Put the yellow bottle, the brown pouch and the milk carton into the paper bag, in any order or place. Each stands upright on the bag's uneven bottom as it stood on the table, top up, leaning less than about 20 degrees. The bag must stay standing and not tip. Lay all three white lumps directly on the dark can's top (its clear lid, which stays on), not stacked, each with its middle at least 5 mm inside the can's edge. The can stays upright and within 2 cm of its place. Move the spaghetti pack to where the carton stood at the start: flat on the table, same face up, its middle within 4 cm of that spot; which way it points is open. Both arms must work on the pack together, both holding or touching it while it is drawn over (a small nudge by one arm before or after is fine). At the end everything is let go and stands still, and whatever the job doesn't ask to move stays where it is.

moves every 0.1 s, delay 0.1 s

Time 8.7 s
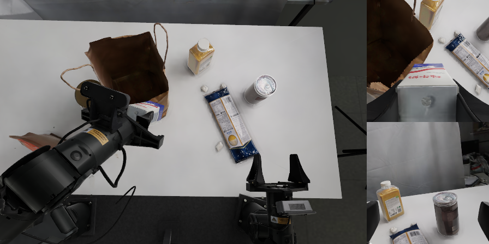C580 R568632253500501600599517500100 L484606278536575555591484462038

L489487540509504503490
L493491532507503502490
L495495532507504502490
L495499535508505503490
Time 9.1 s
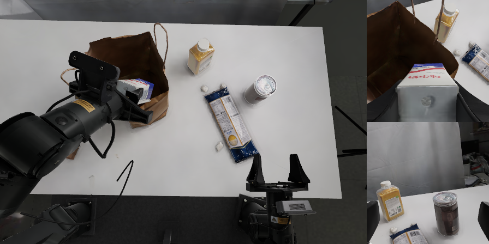C580 R568632253500501600599517500100 L479606289532575558591492460038

L497499532508505503490
L499502529507505504490
L501502525506504503490
L502502522506504502490
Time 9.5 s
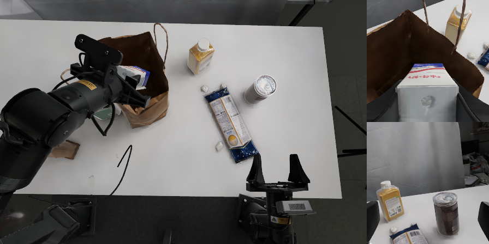C580 R568632253500501600599517500100 L476611299528576559590501456038

L502500519506504501490
L503496514506504500490
L504496511505503500490
L504496509505503499490
